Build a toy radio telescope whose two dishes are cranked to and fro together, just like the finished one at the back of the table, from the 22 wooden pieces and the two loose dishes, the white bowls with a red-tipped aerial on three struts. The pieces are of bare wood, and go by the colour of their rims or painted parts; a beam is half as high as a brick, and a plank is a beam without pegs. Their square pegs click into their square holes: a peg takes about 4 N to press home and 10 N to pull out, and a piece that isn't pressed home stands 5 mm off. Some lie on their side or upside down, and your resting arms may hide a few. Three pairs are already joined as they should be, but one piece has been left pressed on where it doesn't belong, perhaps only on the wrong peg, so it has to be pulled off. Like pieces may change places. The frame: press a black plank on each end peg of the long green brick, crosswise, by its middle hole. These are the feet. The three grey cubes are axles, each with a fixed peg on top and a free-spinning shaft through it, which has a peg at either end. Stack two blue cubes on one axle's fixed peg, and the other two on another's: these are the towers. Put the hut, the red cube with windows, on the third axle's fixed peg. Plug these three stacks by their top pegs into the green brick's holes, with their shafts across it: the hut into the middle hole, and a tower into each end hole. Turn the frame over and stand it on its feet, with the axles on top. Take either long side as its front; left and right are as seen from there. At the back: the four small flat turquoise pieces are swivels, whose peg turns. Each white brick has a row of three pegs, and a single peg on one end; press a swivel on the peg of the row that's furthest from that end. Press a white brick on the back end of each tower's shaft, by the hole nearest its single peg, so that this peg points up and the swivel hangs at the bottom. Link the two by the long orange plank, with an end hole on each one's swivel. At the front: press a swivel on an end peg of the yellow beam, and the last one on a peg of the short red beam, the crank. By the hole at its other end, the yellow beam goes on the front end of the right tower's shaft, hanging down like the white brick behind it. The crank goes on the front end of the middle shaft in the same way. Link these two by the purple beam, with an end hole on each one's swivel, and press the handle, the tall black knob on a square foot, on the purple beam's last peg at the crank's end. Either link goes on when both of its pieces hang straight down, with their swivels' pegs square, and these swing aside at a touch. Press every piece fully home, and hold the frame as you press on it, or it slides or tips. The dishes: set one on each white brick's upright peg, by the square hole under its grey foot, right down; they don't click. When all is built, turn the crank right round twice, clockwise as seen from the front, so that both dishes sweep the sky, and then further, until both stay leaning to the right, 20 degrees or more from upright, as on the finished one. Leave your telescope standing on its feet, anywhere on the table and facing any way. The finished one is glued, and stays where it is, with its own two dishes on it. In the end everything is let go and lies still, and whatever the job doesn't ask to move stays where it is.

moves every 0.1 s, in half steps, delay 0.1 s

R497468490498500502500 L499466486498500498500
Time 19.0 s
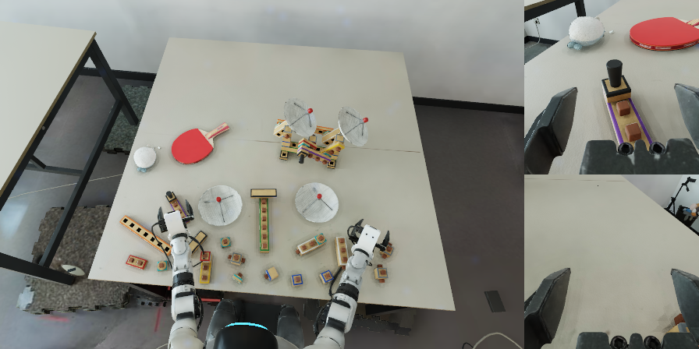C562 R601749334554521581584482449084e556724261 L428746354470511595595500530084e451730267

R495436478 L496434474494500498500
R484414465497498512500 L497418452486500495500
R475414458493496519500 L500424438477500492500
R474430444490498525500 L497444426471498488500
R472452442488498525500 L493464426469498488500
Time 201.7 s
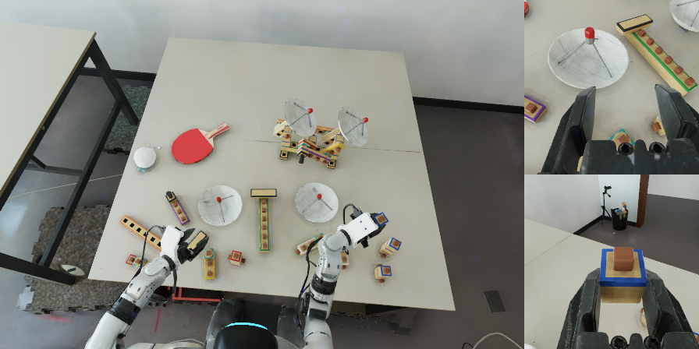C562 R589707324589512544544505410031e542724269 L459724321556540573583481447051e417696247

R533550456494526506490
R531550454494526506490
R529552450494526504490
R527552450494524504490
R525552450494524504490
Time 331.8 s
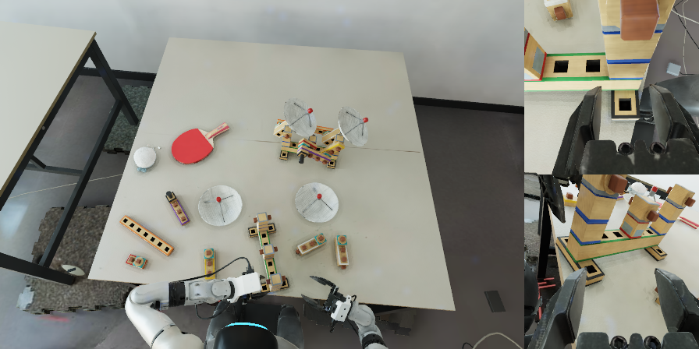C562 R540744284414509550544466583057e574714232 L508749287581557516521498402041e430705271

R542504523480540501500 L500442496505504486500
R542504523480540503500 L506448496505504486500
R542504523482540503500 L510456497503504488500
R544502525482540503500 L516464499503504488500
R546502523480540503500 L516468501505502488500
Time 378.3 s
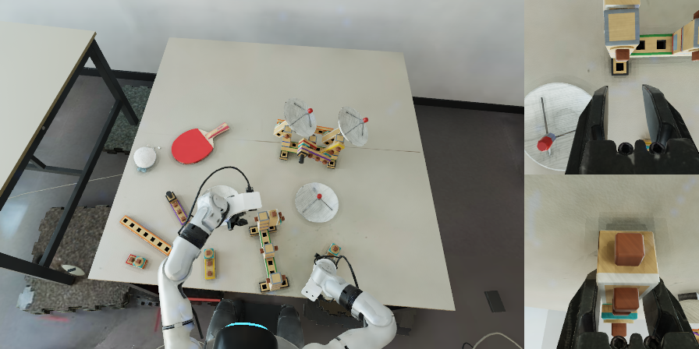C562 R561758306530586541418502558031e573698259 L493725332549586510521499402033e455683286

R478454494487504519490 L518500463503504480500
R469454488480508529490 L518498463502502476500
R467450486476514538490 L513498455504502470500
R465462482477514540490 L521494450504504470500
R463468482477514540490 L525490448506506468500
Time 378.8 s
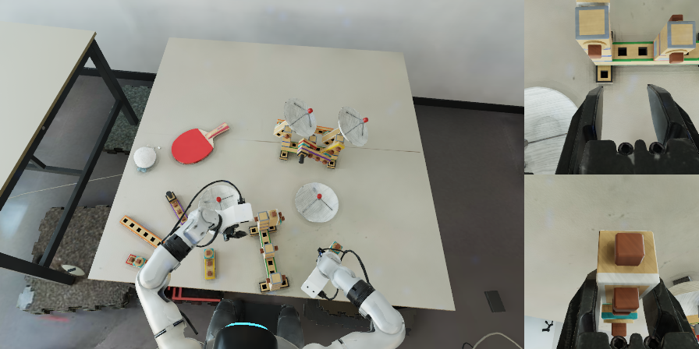C562 R558747304518594528423495563031e574690257 L493726325562578512521498402038e441685282

R465468484477516540490 L523488452508504467500
R465470486477516540490 L519488453508504467500
R465472486477516540490 L517486455508504467500
R465472488477516540490 L517484455508504467500
R463472488477514542490 L517484455508502467500
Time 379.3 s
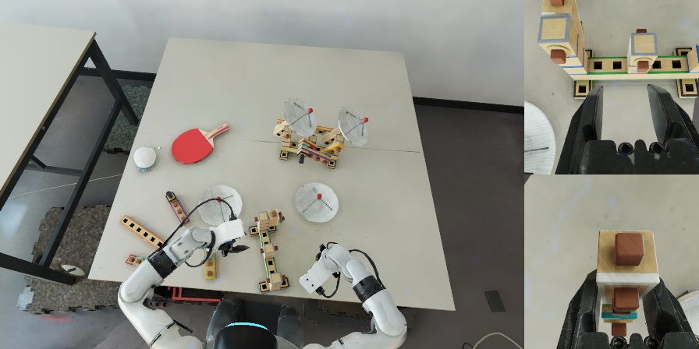C562 R552742301494599509434489574031e574688257 L495727315577563514520497402038e431690275

R463474488479514542490 L517484453508502467500
R461476489479516542490 L515486455508502465500
R461480489479516542490 L515484455510502465500
R461482489477516542490 L513484455510502467500
R463484488479514542490 L511484455510502469500
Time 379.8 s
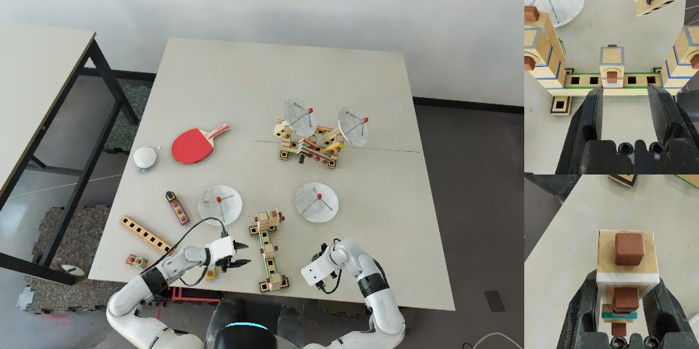C562 R546738297467594493448488584031e574689258 L496727305588544516520496402038e425694267

R463484490479516542490 L511486455510502469500
R465484490479516542490 L509488455510502469500
R463486490479516542490 L507490453508502469500
R463488490479516542490 L507492451508502469500
R463490490481516541490 L507492451508502469500
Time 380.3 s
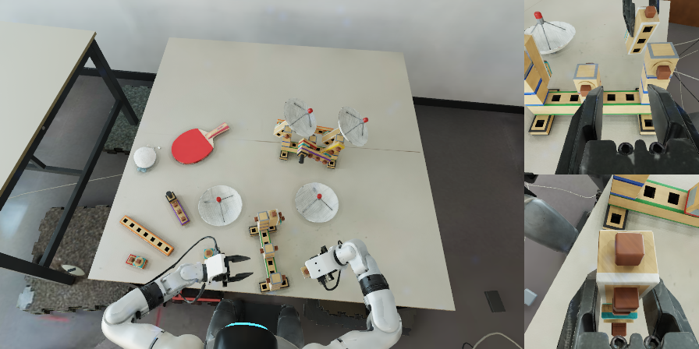C562 R540738294441579483462492592031e574693258 L498726296596523518519497402038e422698261

R465490492481516541490 L509496451508502469500
R470492494483514539490 L511496453506502472500
R476490500488510529490 L508498467505502480500
R478492499492508523490e498502504 L511504479501500488500e503530488
R478494499493508520490e498498504 L513510487499500492500e505530492
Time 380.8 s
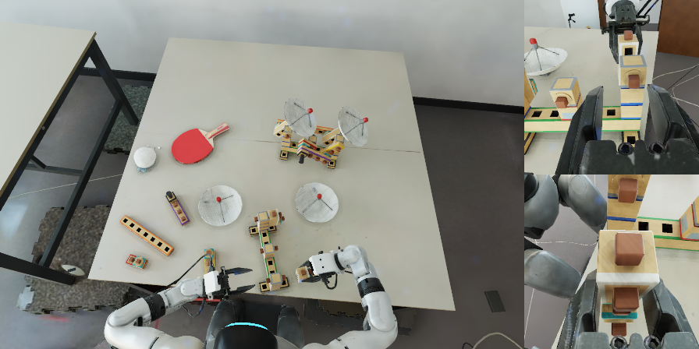C562 R535738291422559480474498596031e573698258 L499726288598504518518499402038e422704258

R478498496493508519490 L513510491
R480498495493508517490 L510508493
R484496499497504512490 L507508491500500498500
R486494501499502508490 L503506492
R486494501 L501502492
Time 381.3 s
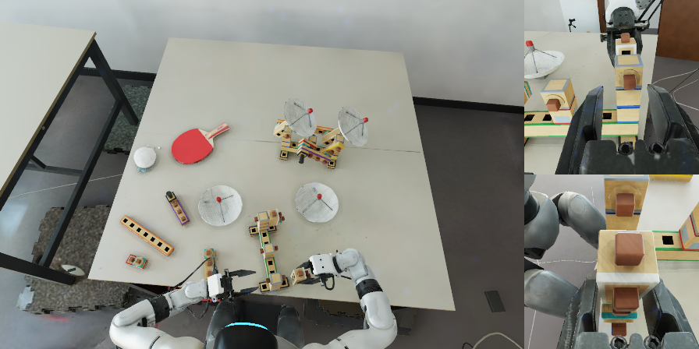C562 R532739290416551481478501598031e573699258 L502728287598501518518500402038e423709258

R486494501 L499500492
R488494501 L501498492
R490496501 L501498492
R490494501 L502498494
R492494501
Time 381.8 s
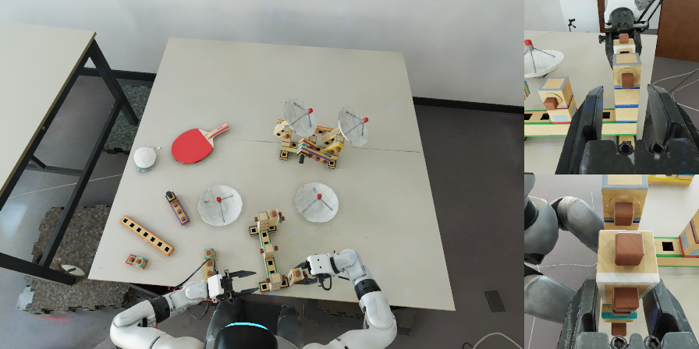C562 R530739290415550481479502598031e573699258 L502728287598501518518499402038e423709258

R496494502
R498494502
R498494504
R498494504
R498496502
R498496502
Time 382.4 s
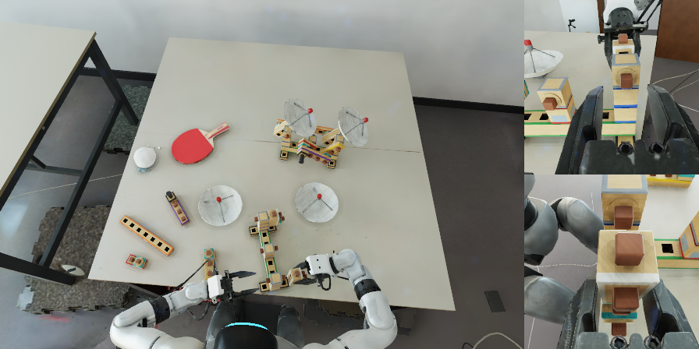C562 R529738290415550481479501598031e573698258 L502728287598501518518499402038e423710258

R498496502
L514506501
L524510502
L528516504
L520518505500500506500
L514516503
L512514503
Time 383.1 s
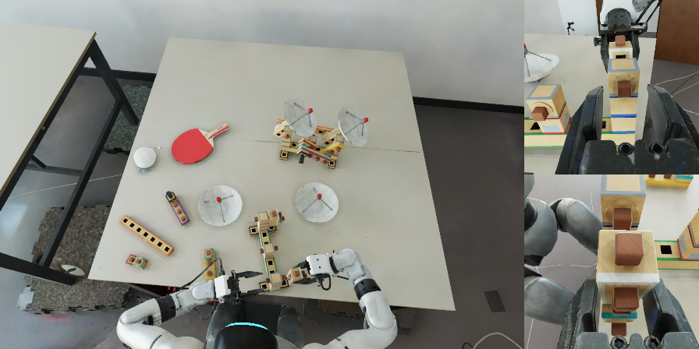C562 R529738290415549481479501598031e573698258 L507729287598500517517499402038e425713260

L512514503
L514514503
L514514503
L514512503
L508510501498500504461
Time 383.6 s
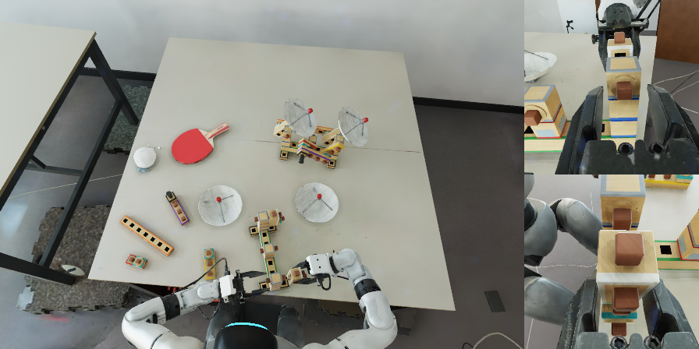C562 R529738290415549481479501598031e573698258 L510730287598500517517499402038e427715261

L502508502498500504461
L500506500500500504475
L500504500500500502487
L500504500500502502487
L500504500500502502487
L500504500
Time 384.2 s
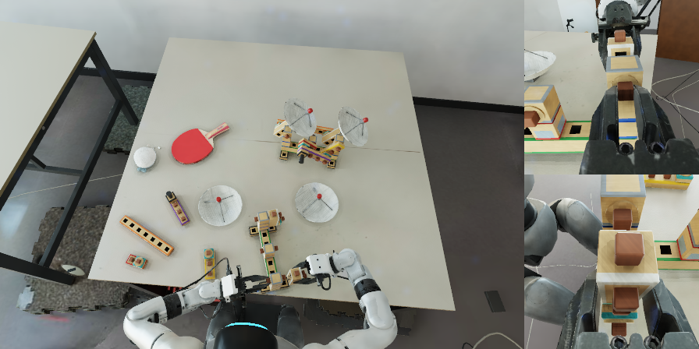C562 R529738290415549481479501598031e573698258 L510731287598501517517499402013e428716261

L498504500
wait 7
R500502498500498498490
R500502498502498496490
R496502498
R496504496
R494504496
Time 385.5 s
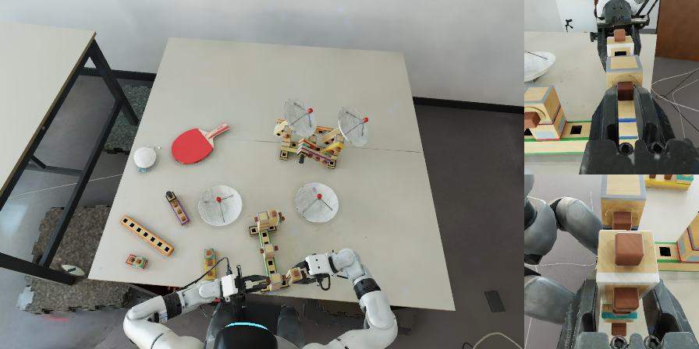C562 R528738290416550481478500598031e573698258 L510731287599501517517500401013e428715262

R494504496
R494504496
R494504496
R498502498
hold
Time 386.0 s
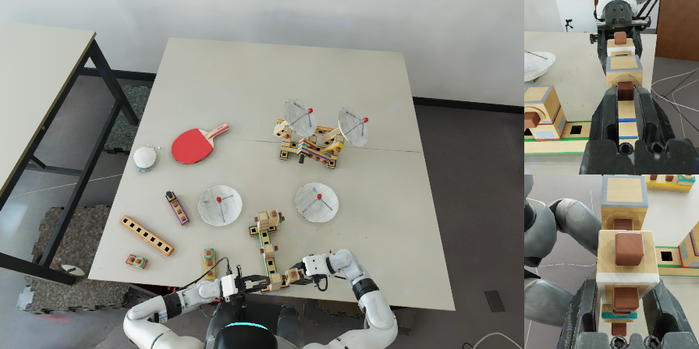C562 R526738290416550481478500598031e573698258 L510731287599501517517500401013e428715262

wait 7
R498502498
hold
hold
R498500498
R496500498
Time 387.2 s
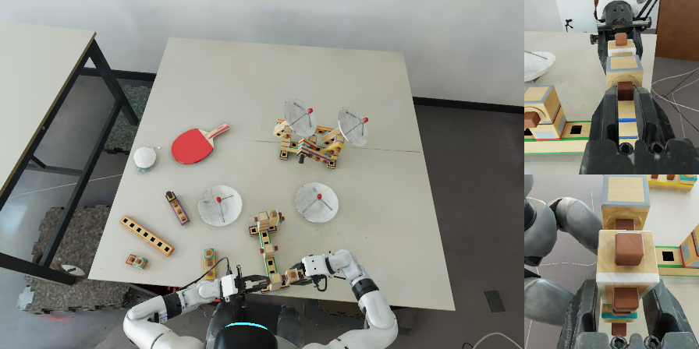C562 R526738289416551481478500598031e573698258 L510731287599501517517500401013e428715262

R494500498
R496500500
hold
hold
hold
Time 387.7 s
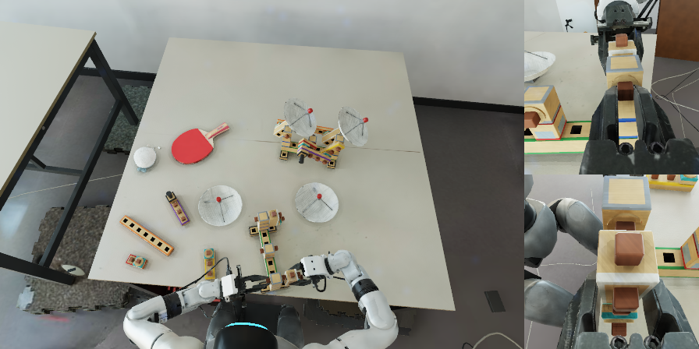C562 R526738289416551481478501598031e573697258 L510731287599501517517500401013e428715262

R496500500
R494500500
R494500498
R494500498
R494500498
R494500498
R494500498
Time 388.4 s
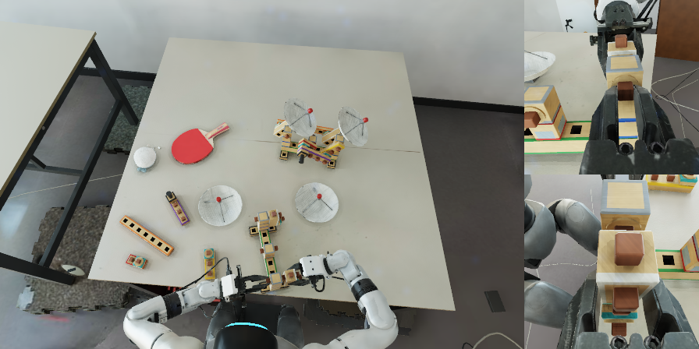C562 R525738289416551481478500598031e573697258 L510731287599501517517500401013e428715262

hold
hold
hold
hold
R494500498 L502500500
R490500497 L502498500
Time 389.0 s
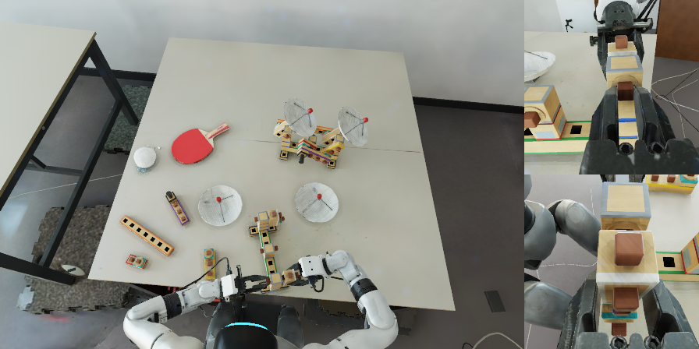C562 R524738289416551481478500598031e573697259 L510731287599501517517500401013e428715262

R486498497498498502490 L504496498
R484498495 L504496498
R486498495 L504496498
R490498497 L504496498
R492498497 L504496498
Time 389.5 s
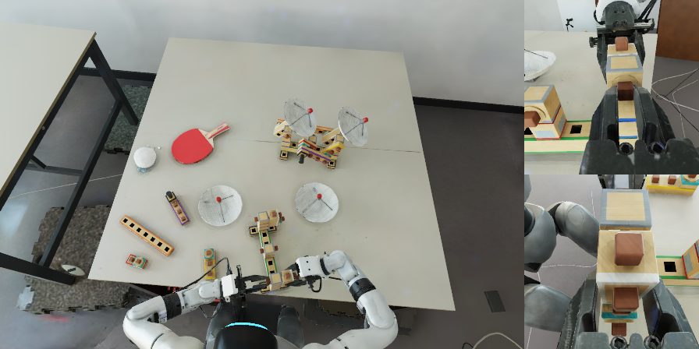C562 R523738289416551481478501598031e573697259 L510731287598501517517499402013e428715262

R492498497 L504496498
R492498497 L504496498
R492498497 L504496498
R494498498 L504496498
R492498499 L504496498
R494498498 L504496498
R494498496 L504496498
R494498498 L504496498
R494498498 L504496498
R494498498 L504496498
R498500498 L502498500
R502500500500500500490 L500500500
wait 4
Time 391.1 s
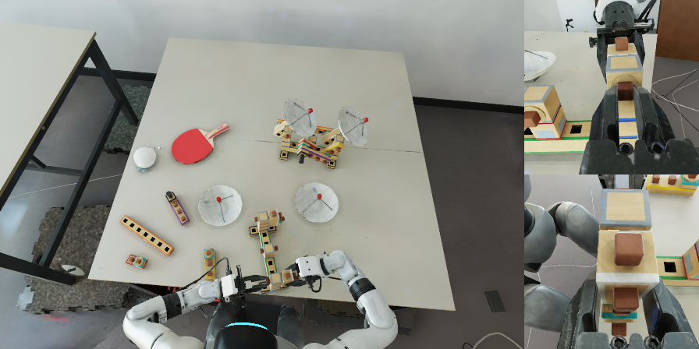C562 R523738289416551481478501598031e573697259 L510731287599501517517500401013e428715262

L500500500500500500514
L500500500500500500511
L500498500500500500508
L502482502504500494500
L502482502504500494500
L502486504
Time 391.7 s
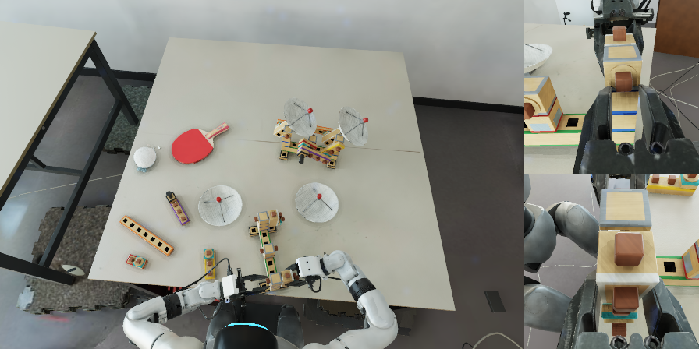C562 R522738289416551481478501598031e573697259 L510733287599504517517498401023e427715261

L478480499
L456472495
L435472494509510507500
L435478494515520515500
L448492502520526523500
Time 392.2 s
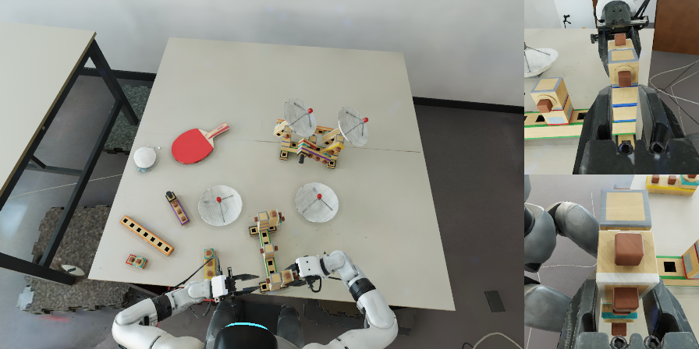C562 R523738289416551481478501598031e573697259 L502729286599506513513503401023e423709259

L462504507520526527500
L471512510520526529534
L469520512518524531534
L467522510520524531522
L467522512520522533505
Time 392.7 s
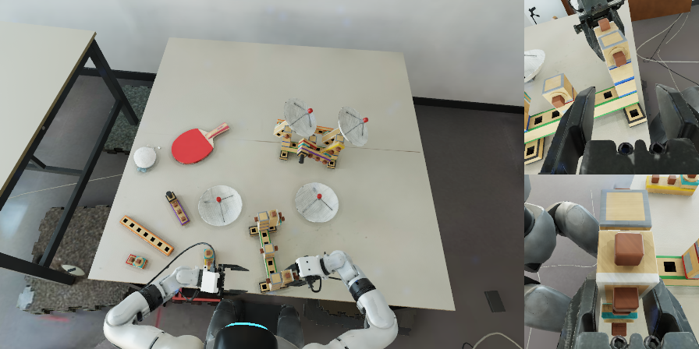C562 R523738289416551481478501598031e573697259 L495729287597523494490519402054e422701260

L467520514522522533500
L465518514522524533500
L465518516522524531500
L467518516522524531500
L467516516522522531500
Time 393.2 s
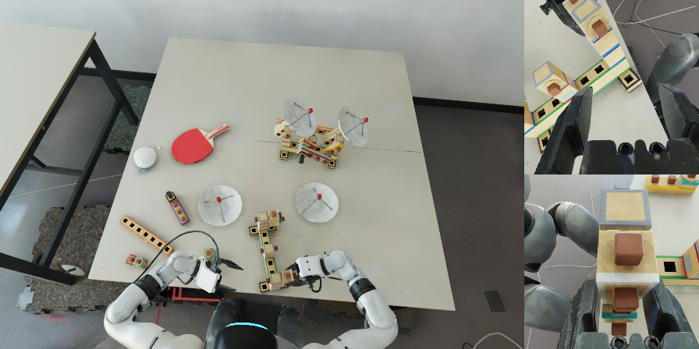C562 R523738289416551481478501598031e573697259 L488732288586547481464530412057e423698263

L467514516522522531500
L467514516522524531500
L467514516522524529500
L467514516522524529500
L467514516522524529500
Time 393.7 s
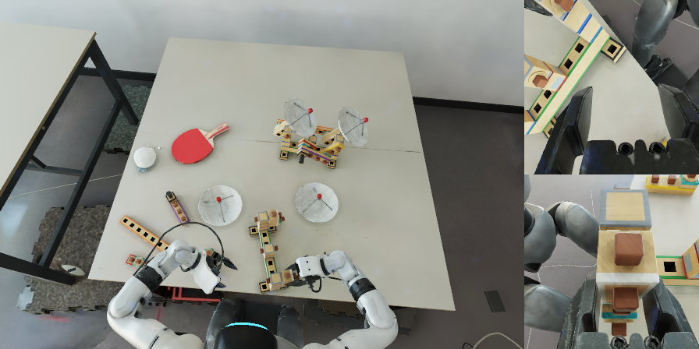C562 R523738289416551481478501598031e573697259 L482735290569568475441533427057e425696267

L467512518524524530500
L467512518524524530500
L467512518524522530500
L467514516522524529500
L467514516522524531500
